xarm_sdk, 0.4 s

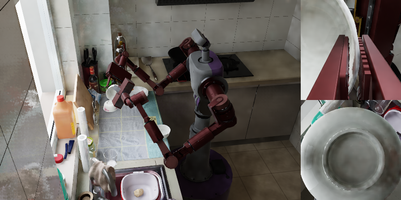R 565 -19 296, 27 90 -33, -76 -1 -64, 92. L 533 34 335, 17 -95 -25, -55 -30 78, 5. Camera 511 1558 1278, -9 -82 -56, -99 11 0
right.set_servo_cartesian([564.6, -19.1, 296.2, -117.4, 43.5, -36.4])
right.set_gripper_position(850)
left.set_servo_cartesian([533.2, 34.2, 334.8, 107.5, -34.9, -0.3])
left.set_gripper_position(49)

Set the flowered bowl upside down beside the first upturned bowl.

right.set_servo_cartesian([561.9, -2.7, 296.4, -117.4, 43.4, -36.3])
left.set_servo_cartesian([533.2, 34.0, 334.9, 107.5, -34.9, -0.3])
left.set_gripper_position(0)
